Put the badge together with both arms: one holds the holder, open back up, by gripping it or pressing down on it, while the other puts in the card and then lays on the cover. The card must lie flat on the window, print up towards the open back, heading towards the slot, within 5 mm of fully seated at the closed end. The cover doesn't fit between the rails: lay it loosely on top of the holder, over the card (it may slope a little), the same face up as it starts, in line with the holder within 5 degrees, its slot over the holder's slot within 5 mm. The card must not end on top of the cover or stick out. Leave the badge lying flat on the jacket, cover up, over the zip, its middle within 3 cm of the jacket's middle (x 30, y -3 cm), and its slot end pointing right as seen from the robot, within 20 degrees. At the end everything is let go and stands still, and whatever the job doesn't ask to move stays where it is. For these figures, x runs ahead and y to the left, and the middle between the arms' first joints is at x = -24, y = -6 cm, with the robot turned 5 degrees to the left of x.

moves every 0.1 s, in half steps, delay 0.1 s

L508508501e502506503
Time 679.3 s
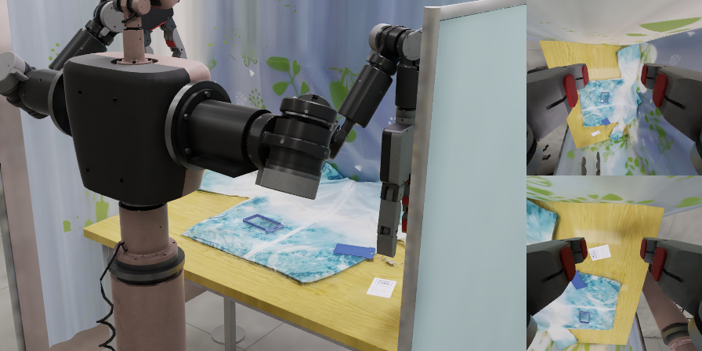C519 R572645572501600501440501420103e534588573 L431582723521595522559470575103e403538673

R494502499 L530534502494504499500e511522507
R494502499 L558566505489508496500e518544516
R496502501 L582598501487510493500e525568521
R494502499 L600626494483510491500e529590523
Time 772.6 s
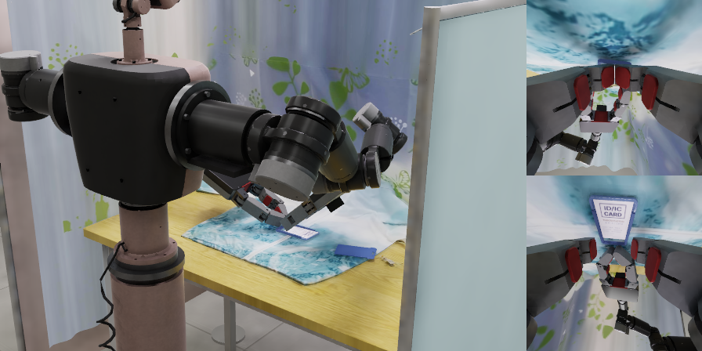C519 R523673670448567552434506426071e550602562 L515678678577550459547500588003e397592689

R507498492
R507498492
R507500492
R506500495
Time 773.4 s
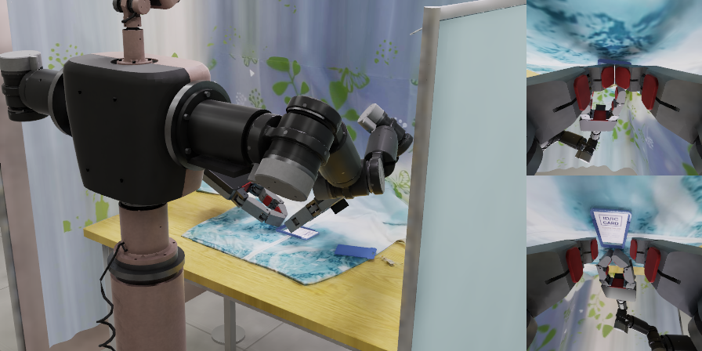C519 R525673667448567552434506425069e552604559 L515678678577550459547500588003e397592689

R505500496
R505500496
R503500495
R502500496
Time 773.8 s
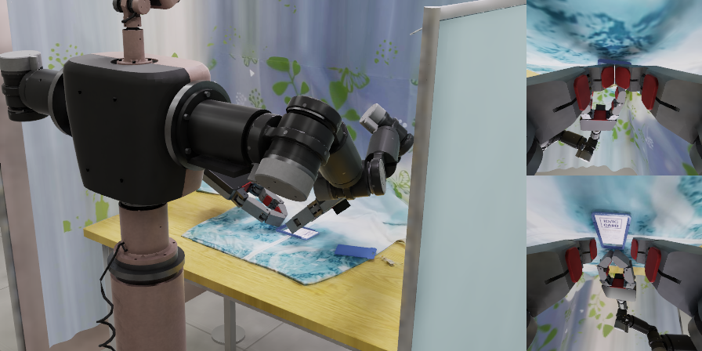C519 R526673666448567552434506425070e552604559 L515678678577550459547500588003e397592689

R503500498
R503500498
R502500496
R502500496
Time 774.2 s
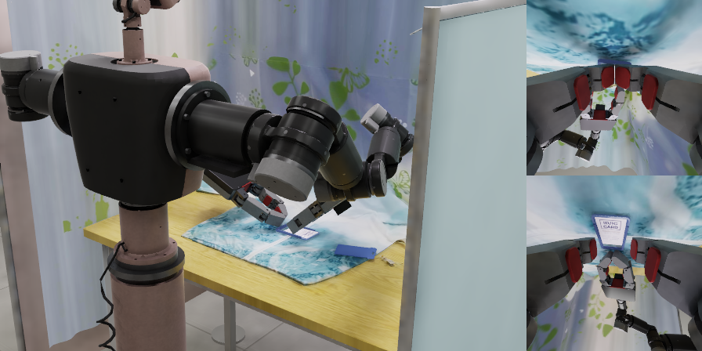C519 R527673665448567552434506425069e553605558 L515678678577550459547500588003e397592689

R505500496
R503500498
hold
hold
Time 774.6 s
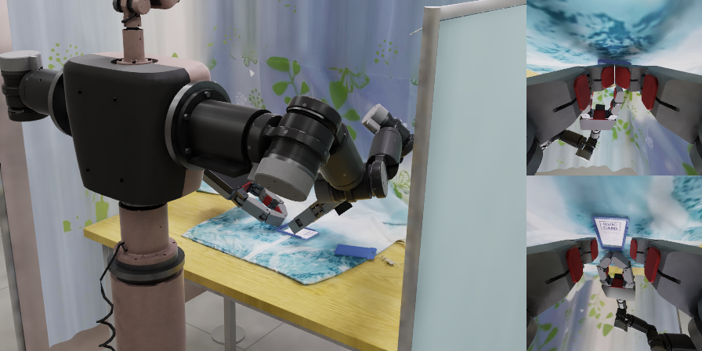C519 R527673664448567552433506426070e553605558 L515678678577550459547500588003e397592689

hold
hold
hold
hold
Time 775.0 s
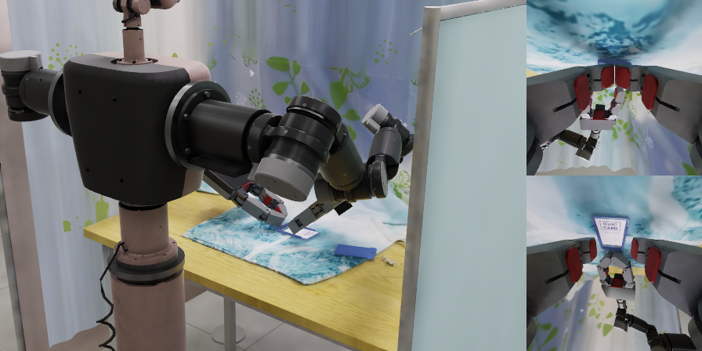C519 R527673664448567552433506426071e553605558 L515678678577550459547500588003e397592689

hold
hold
hold
hold
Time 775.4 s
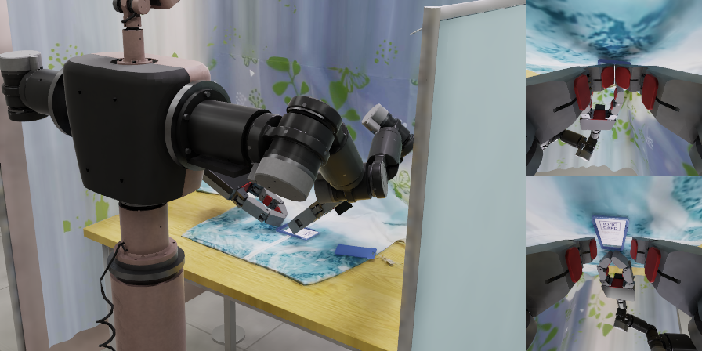C519 R527673664448567552434506426068e553605558 L515678678577550459547500588003e397592689

hold
hold
hold
hold
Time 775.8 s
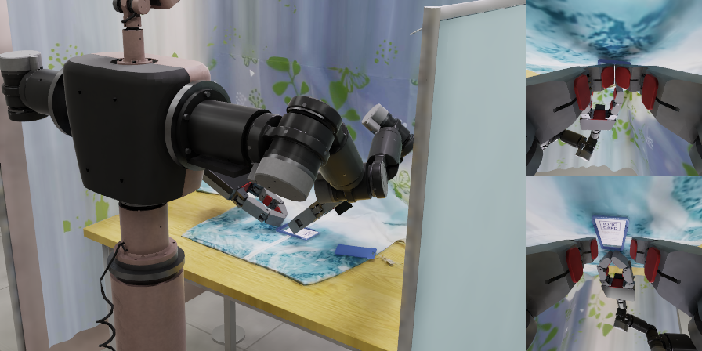C519 R527673664448567552434506426070e553605558 L515678678577550459547500588003e397592689

hold
hold
hold
hold
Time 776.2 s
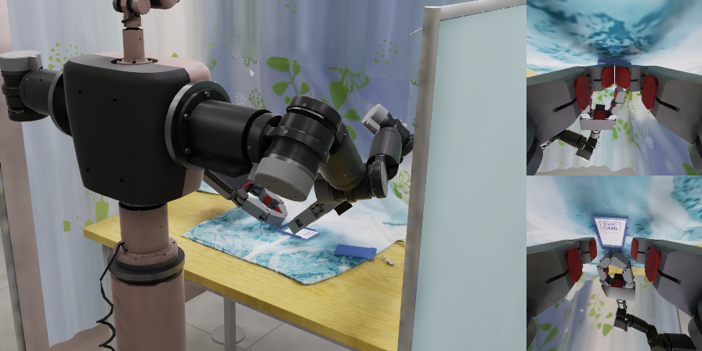C519 R527673664448567552434506426071e553605558 L515678678577550459547500588003e397592689

hold
hold
hold
hold
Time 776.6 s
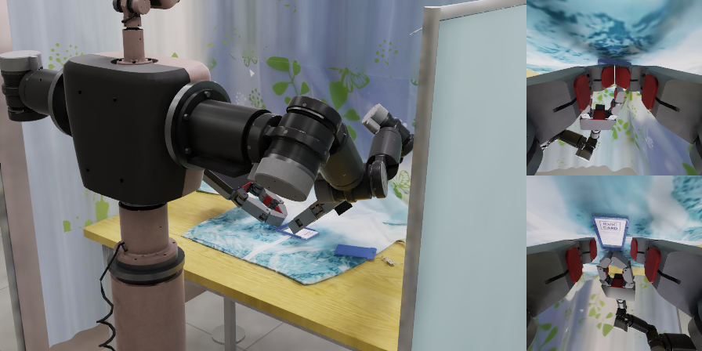C519 R527673664448567552434506426069e553605558 L515678678577550459547500588003e397592689

hold
hold
hold
hold
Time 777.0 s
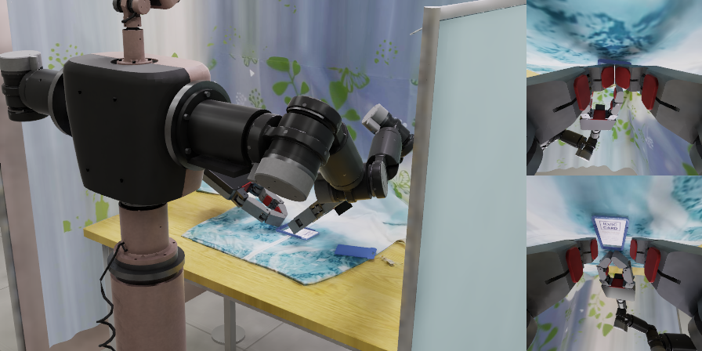C519 R527673664448567552434506426070e553605558 L515678678577550459547500588003e397592689

hold
hold
hold
hold
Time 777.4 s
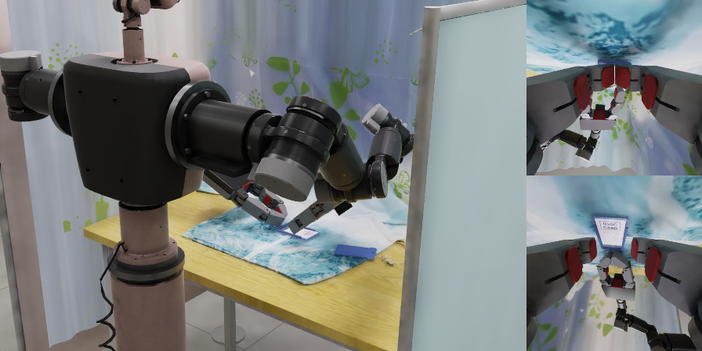C519 R527673664448567552434506426071e553605558 L515678678577550459547500588003e397592689

hold
hold
hold
hold
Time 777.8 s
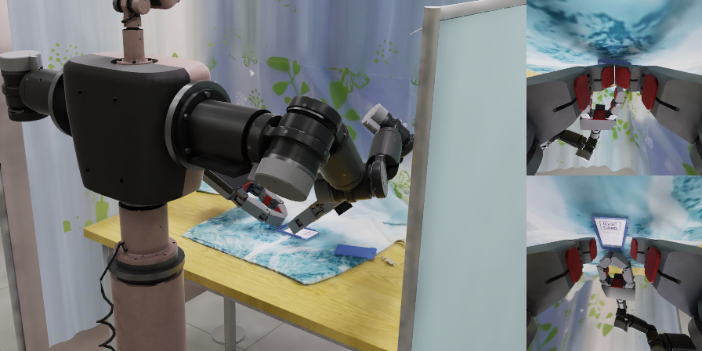C519 R527673664448567552434506426069e553605558 L515678678577550459547500588003e397592689

hold
hold
hold
hold
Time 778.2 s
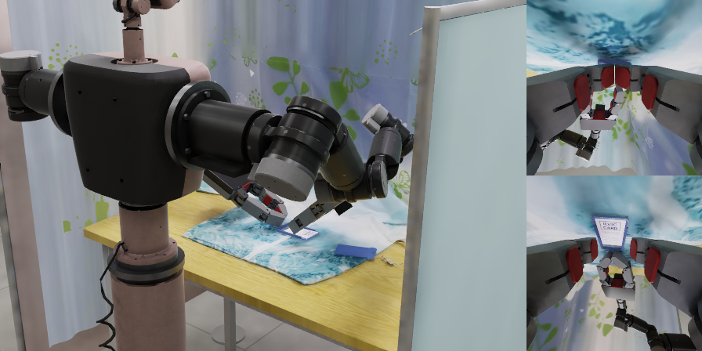C519 R527673664448567552434506426070e553605558 L515678678577550459547500588003e397592689

hold
hold
hold
hold
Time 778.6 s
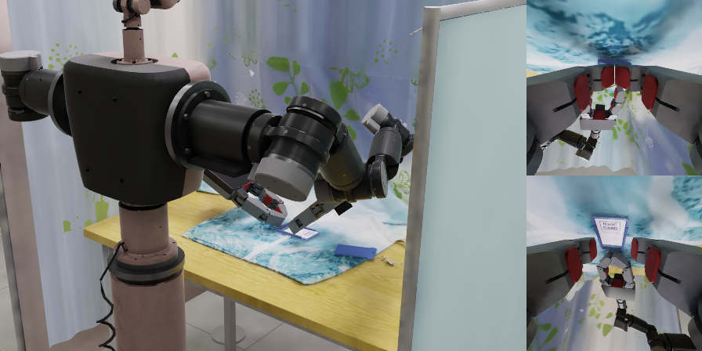C519 R527673664448567552434506426071e553605558 L515678678577550459547500588003e397592689

hold
hold
hold
hold
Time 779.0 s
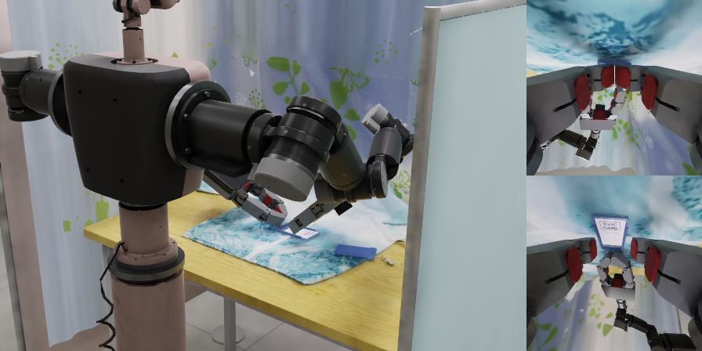C519 R527673664448567552434506426069e553605558 L515678678577550459547500588003e397592689

hold
hold
hold
hold
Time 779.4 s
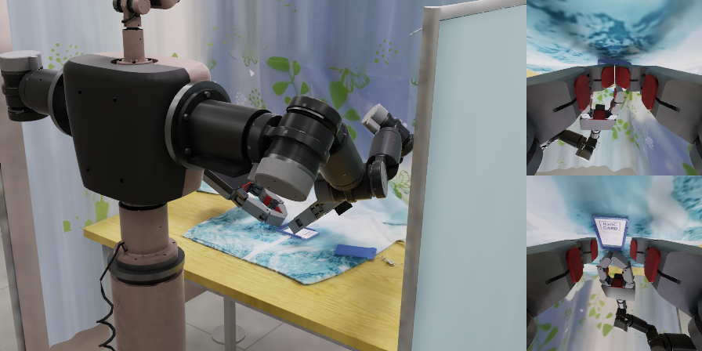C519 R527673664448567552434506426070e553605558 L515678678577550459547500588003e397592689

hold
hold
hold
hold
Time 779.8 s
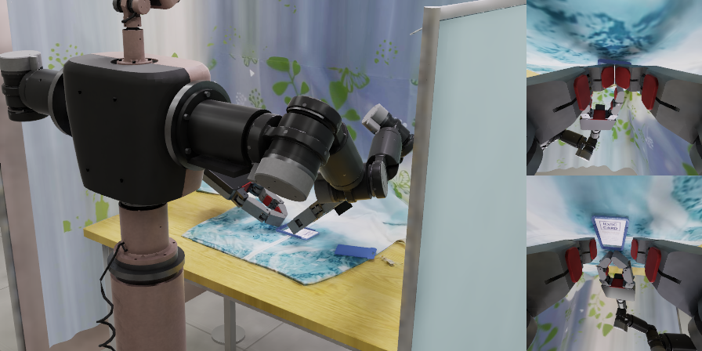C519 R527673664448567552434506426071e553605558 L515678678577550459547500588003e397592689

hold
hold
hold
hold
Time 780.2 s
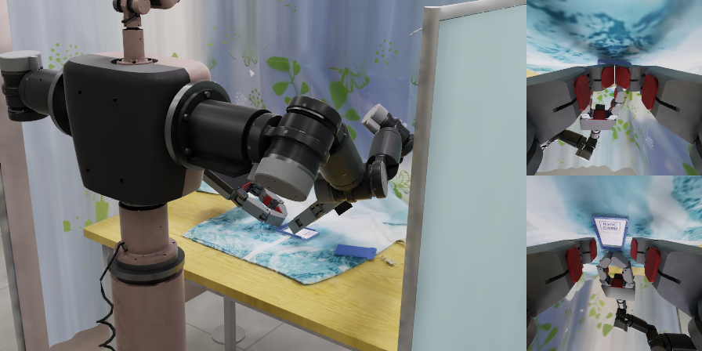C519 R527673664448567552434506426069e553605558 L515678678577550459547500588003e397592689

hold
hold
hold
hold
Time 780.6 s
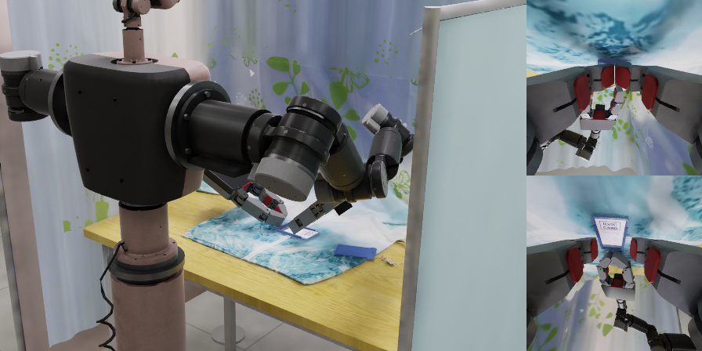C519 R527673664448567552434506426072e553605558 L515678678577550459547500588003e397592689

hold
hold
hold
hold
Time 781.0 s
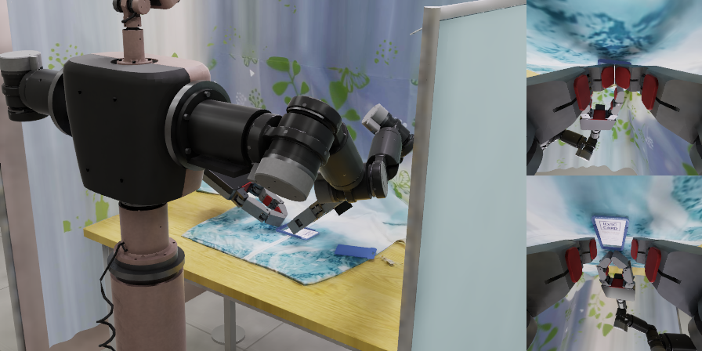C519 R527673664448567552434506426071e553605558 L515678678577550459547500588003e397592689

hold
hold
hold
hold
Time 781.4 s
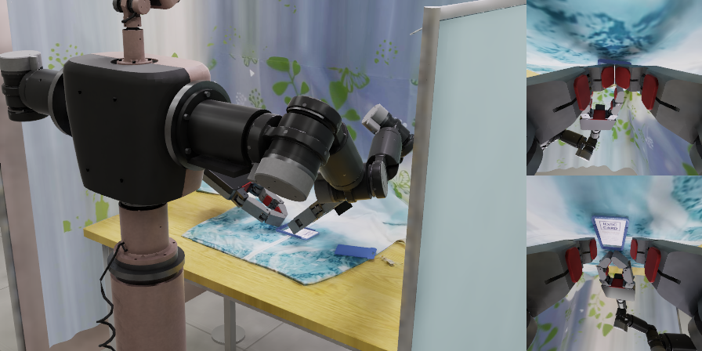C519 R527673664448567552434506426069e553605558 L515678678577550459547500588003e397592689

hold
R503504500497502500460
R506506501496504501460
R506506501497504500487
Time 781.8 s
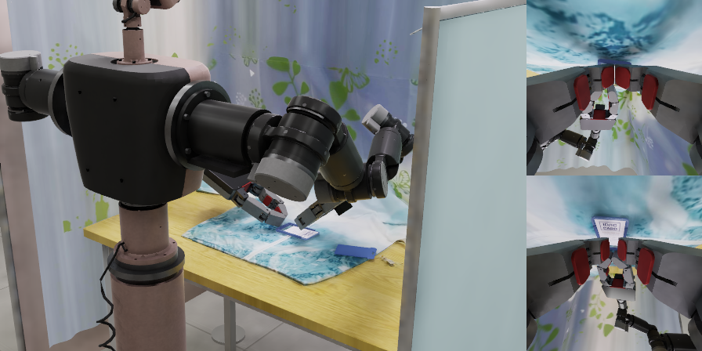C519 R527674664448568552433504426027e553605558 L515678678577550459547500588003e397592689

R506506501497504500479
R504504502
R503506500497502500500
R503506500497504500500
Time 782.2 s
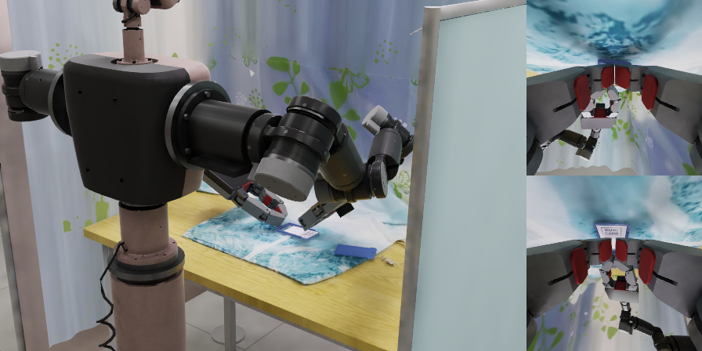C519 R529675664449569552431503428010e553605558 L515678678577550459547500588003e397592689

R503504500
R503504500498502501500
R503506500
R501504502497502500500
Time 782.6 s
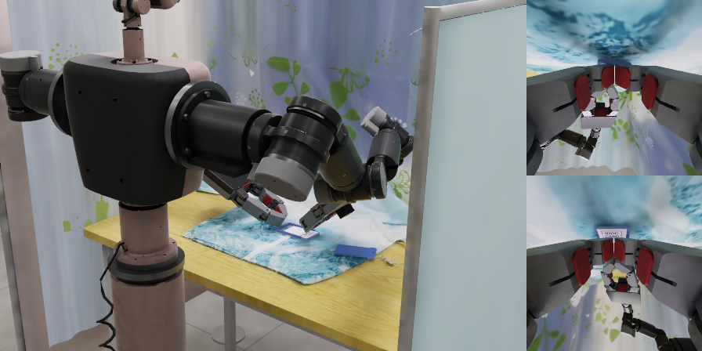C519 R530676664450570552429501430010e553605558 L515678678577550459547500588003e397592689

R501504502
R503504500497502500500
R503502500
R501502502
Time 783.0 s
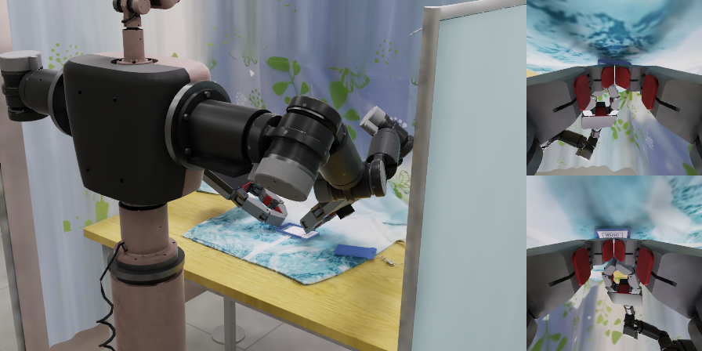C519 R530677664451570551428500430010e552605558 L515678678577550459547500588003e397592689

R503504500500502500500
R503504500497504500500
R503504500
hold
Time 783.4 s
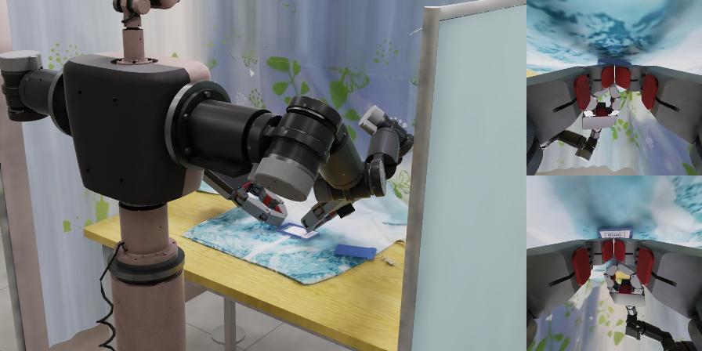C519 R531677665452571551427500432010e552605558 L515678678577550459547500588003e397592689

hold
hold
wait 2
R498502501
R497502502
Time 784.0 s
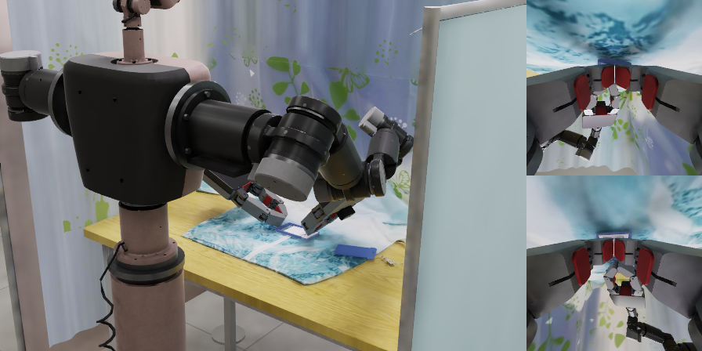C519 R531678664452571551426499432010e552605558 L515678678577550459547500588003e397592689

R495500504
R497500502
R498502501
hold
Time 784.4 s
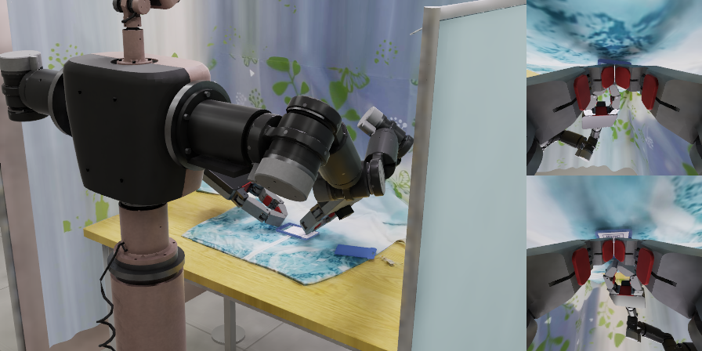C519 R530678665452571551427499432010e552605559 L515678678577550459547500588003e397592689

R500504500
hold
hold
R500502500
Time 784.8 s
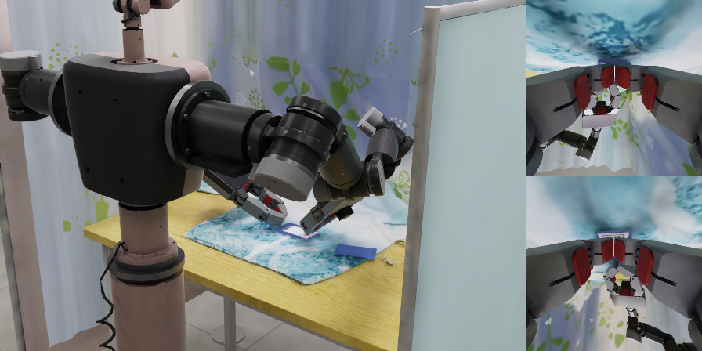C519 R530679665452571551427499432010e552604559 L515678678577550459547500588003e397592689

R500504500
R500500500
R500500500
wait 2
R497500502
R494500505
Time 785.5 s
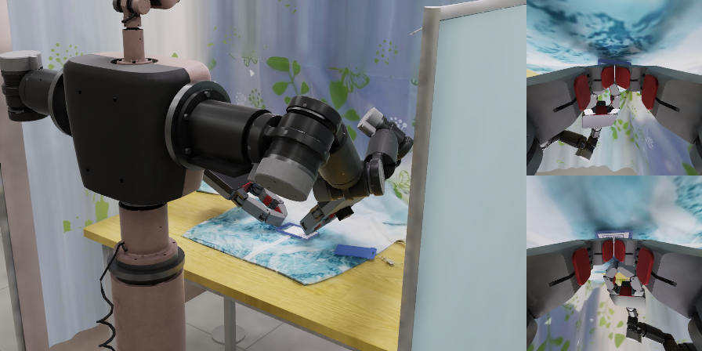C519 R530679665452571551427499432010e552604559 L515678678577550459547500588003e397592689

R495500504
R497502502
R495502504
R495500504
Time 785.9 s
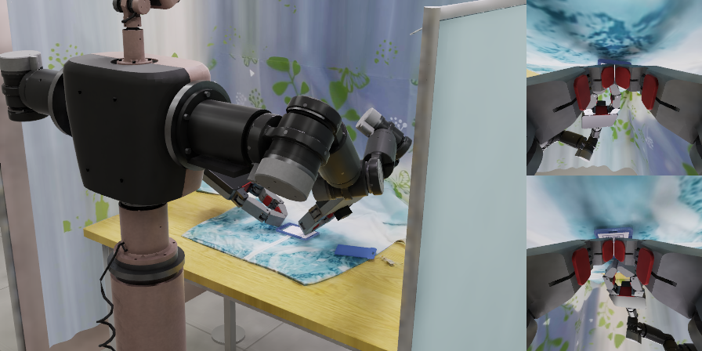C519 R529679666452571551427499432010e551604559 L515678678577550459547500588003e397592689

R495500504
R495500504
R495500504
hold
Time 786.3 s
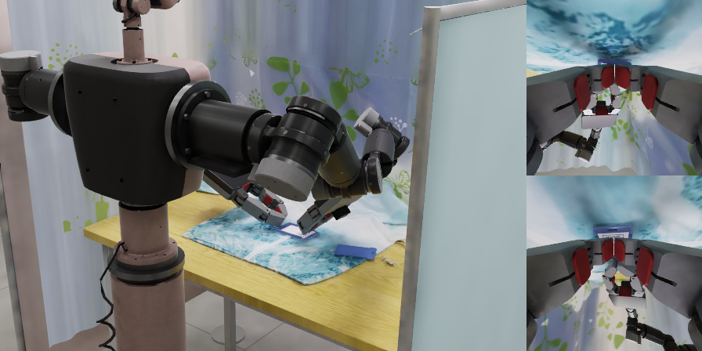C519 R528679667452571551427499432010e551604560 L515678678577550459547500588003e397592689

R497500502
R497500502
R497500502
R495500504
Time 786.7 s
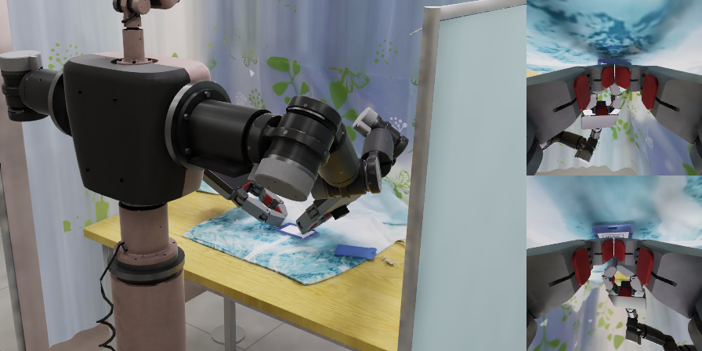C519 R527679667452571551427500432010e550604560 L515678678577550459547500588003e397592689

R498502504
R500502503
R498502501
R497502502
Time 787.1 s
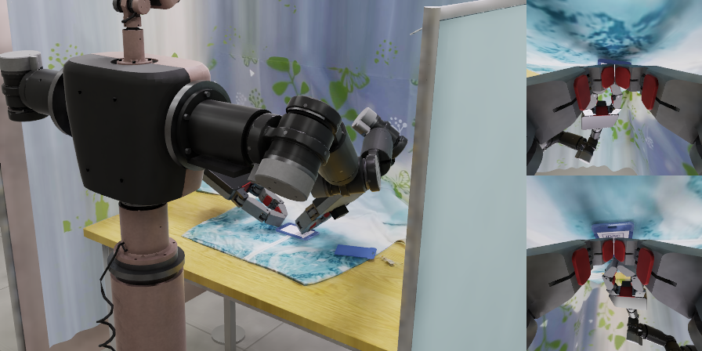C519 R527679668452571551426499432010e550603561 L515678678577550459547500588003e397592689

hold
R497500500
R498500501
R498502504
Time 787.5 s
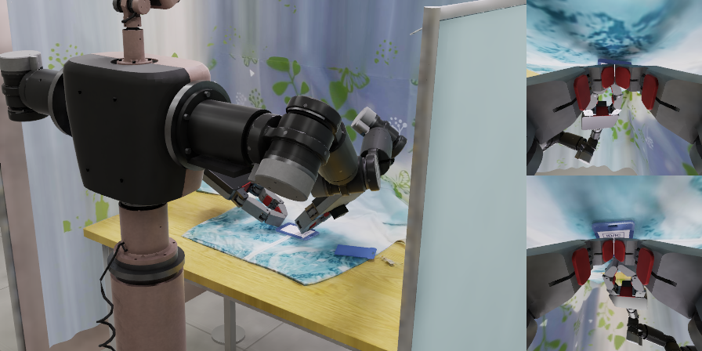C519 R527679668452571551427500432010e550603561 L515678678577550459547500588003e397592689

hold
hold
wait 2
R500492500
R500486500
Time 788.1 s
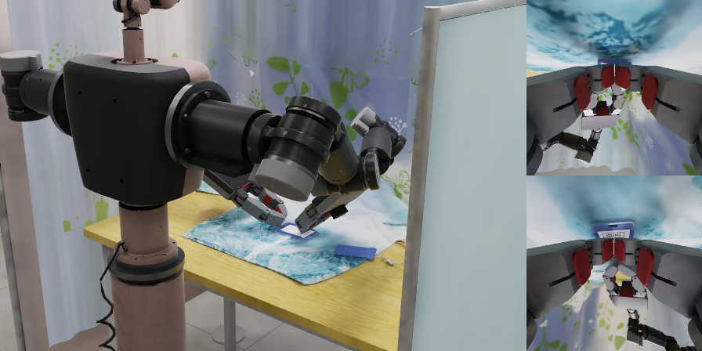C519 R527679669452571551427500432010e550602562 L515678678577550459547500588003e397592689

R500490500
hold
hold
hold
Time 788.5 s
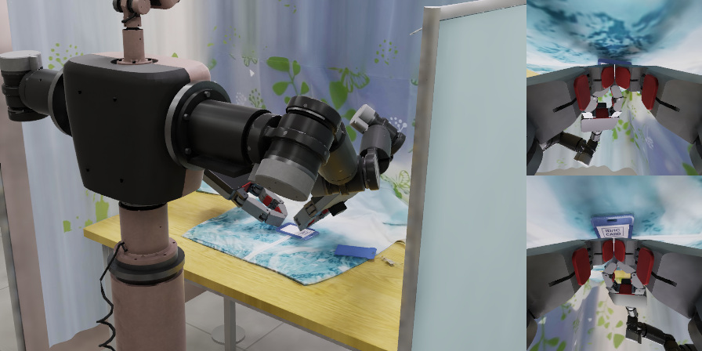C519 R526677669452571551427500432010e550603561 L515678678577550459547500588003e397592689

R505490496500500500540
R508478491500500500540
R511484491500500500537
R509494493500500500523
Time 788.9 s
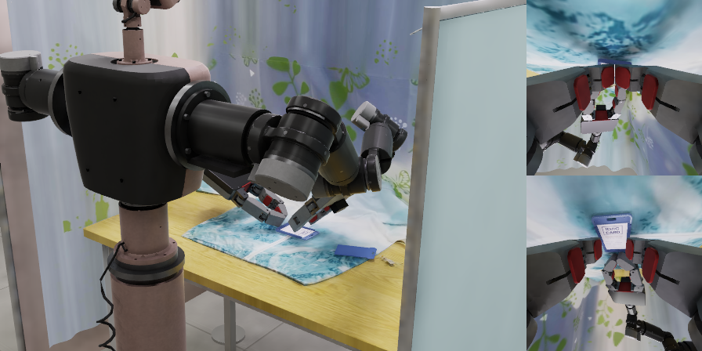C519 R527675668452571551427500431057e551603561 L515678678577550459547500588003e397592689

R507496492500500500508
R507496492
R507498492
R506496495
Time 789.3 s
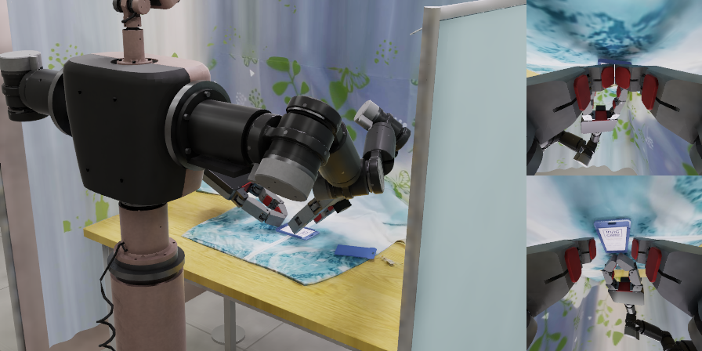C519 R529674666452571551427500431073e552604560 L515678678577550459547500588003e397592689

R505496496
R505498496
R505498496
R503498495
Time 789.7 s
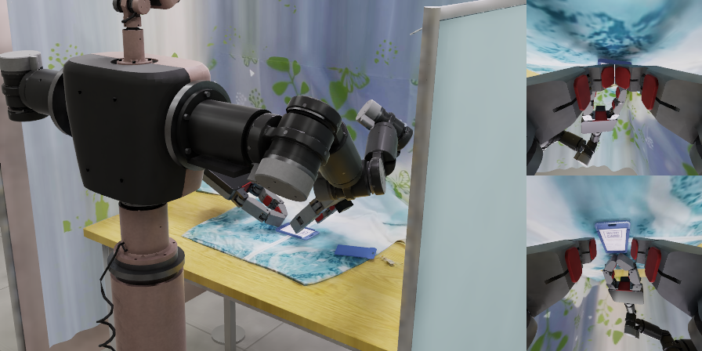C519 R530673665452571551427500431071e552604559 L515678678577550459547500588003e397592689

R502498496
R503498498
R503498498
R503498498
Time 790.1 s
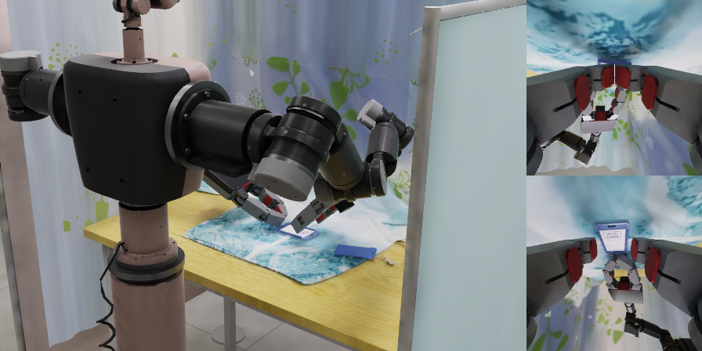C519 R530673664452571551427500431072e553605558 L515678678577550459547500588003e397592689

R503498498
R502494499
R500490500
R500494500
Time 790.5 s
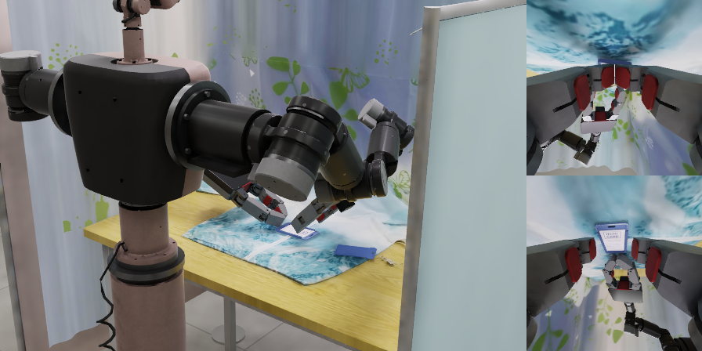C519 R530672664452571551427500431071e553605558 L515678678577550459547500588003e397592689

hold
hold
hold
hold
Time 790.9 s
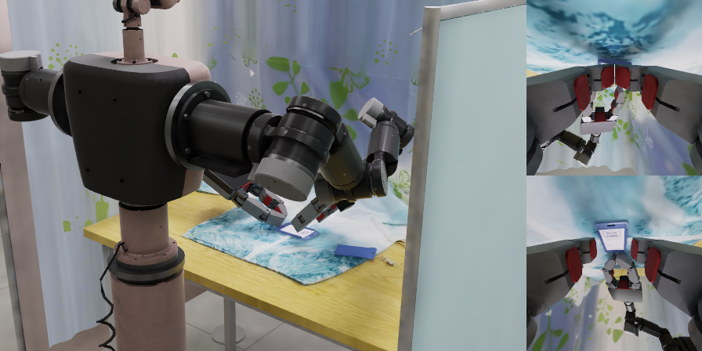C519 R530672664452571551427500431071e553605558 L515678678577550459547500588003e397592689

hold
hold
hold
hold
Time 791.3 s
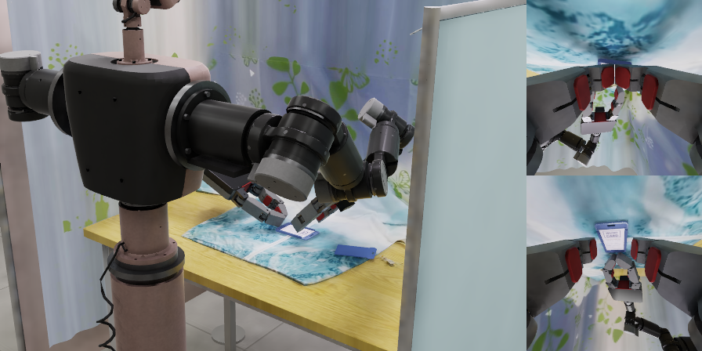C519 R530672664452571551427500431072e553605558 L515678678577550459547500588003e397592689

hold
hold
hold
hold
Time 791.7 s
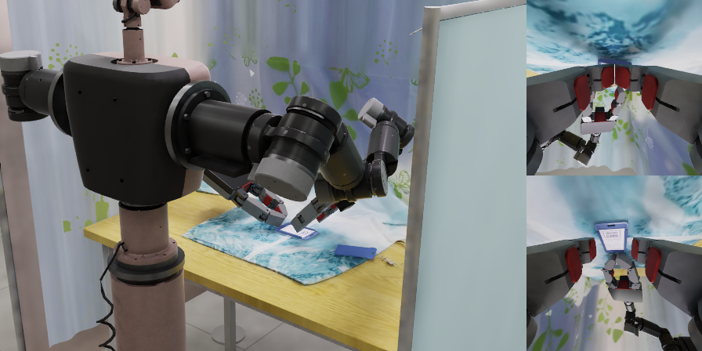C519 R530672664452571551427500431072e553605558 L515678678577550459547500588003e397592689

hold
hold
hold
hold
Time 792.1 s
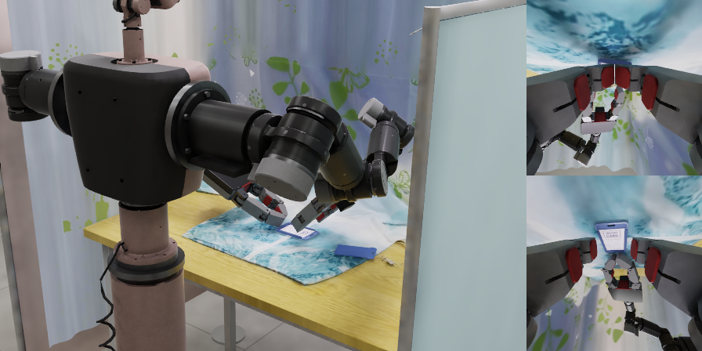C519 R530672664452571551427500431072e553605558 L515678678577550459547500588003e397592689

hold
hold
hold
hold
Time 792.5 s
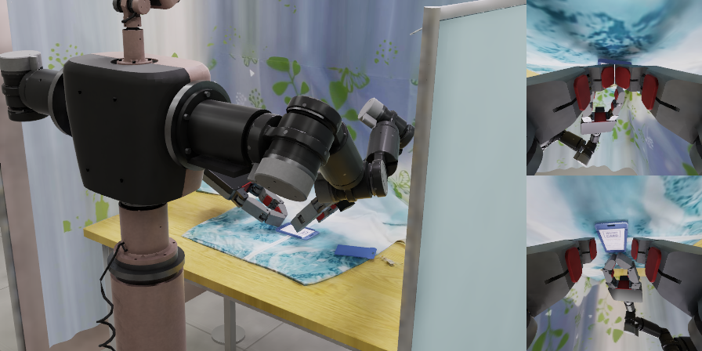C519 R530672664452571551427500431073e553605558 L515678678577550459547500588003e397592689

hold
hold
hold
hold
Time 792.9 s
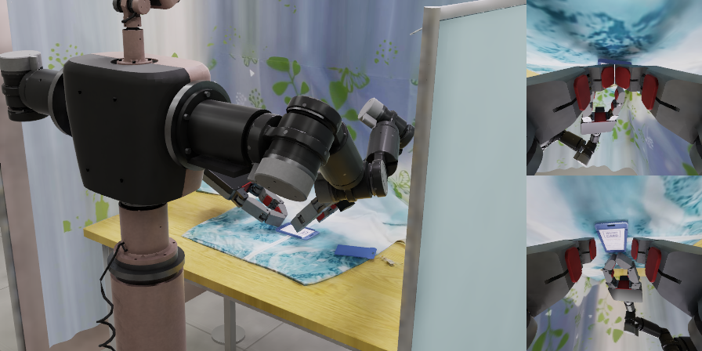C519 R530672664452571551427500431072e553605558 L515678678577550459547500588003e397592689

hold
hold
hold
hold
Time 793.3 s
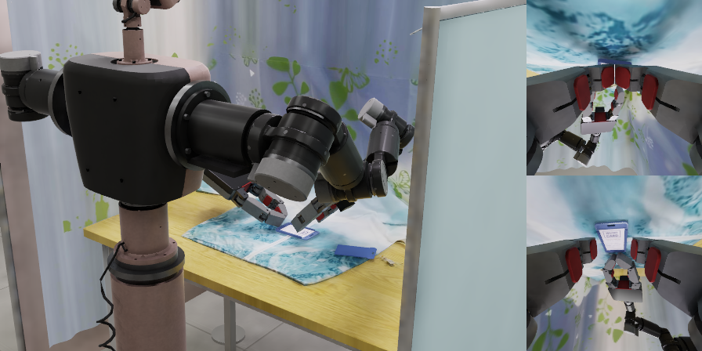C519 R530672664452571551427500431071e553605558 L515678678577550459547500588003e397592689

hold
hold
hold
hold
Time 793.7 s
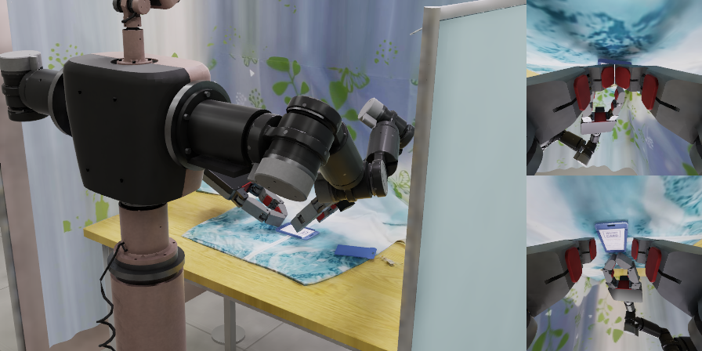C519 R530672664452571551427500431073e553605558 L515678678577550459547500588003e397592689

hold
hold
hold
hold
